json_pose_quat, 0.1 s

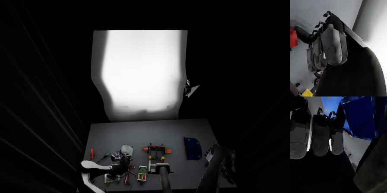R 325 -484 89, 12 -23 -97, -88 -48 1, 59, tips 28 118 76, 32 34 83, 25 75 10, 40 75 -2, 55 74 -18. L 405 217 15, -4 -25 -97, 99 -15 0, 22, tips 35 -98 69, 35 -49 70, 16 -73 11, 31 -72 -4, 44 -72 -18. Camera -56 55 1193, 70 -2 -71, -4 -100 -2
{"right": {"position": [0.325, -0.484, 0.089], "rotation": [0.069, 0.853, -0.506, 0.110], "gripper": 0.059, "thumb": [0.028, 0.118, 0.076], "index": [0.032, 0.034, 0.083], "middle": [0.025, 0.075, 0.010], "ring": [0.040, 0.075, -0.002], "little": [0.055, 0.074, -0.018]}, "left": {"position": [0.405, 0.217, 0.015], "rotation": [0.082, 0.753, 0.646, -0.096], "gripper": 0.022, "thumb": [0.035, -0.098, 0.069], "index": [0.035, -0.049, 0.070], "middle": [0.016, -0.073, 0.011], "ring": [0.031, -0.072, -0.004], "little": [0.044, -0.072, -0.018]}}

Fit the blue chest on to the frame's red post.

{"right": {"position": [0.325, -0.484, 0.088], "rotation": [0.069, 0.854, -0.503, 0.110], "gripper": 0.020, "thumb": [0.029, 0.112, 0.076], "index": [0.032, 0.038, 0.082]}, "left": {"position": [0.406, 0.217, 0.015], "gripper": 0.000, "thumb": [0.035, -0.093, 0.067], "index": [0.034, -0.052, 0.069]}}
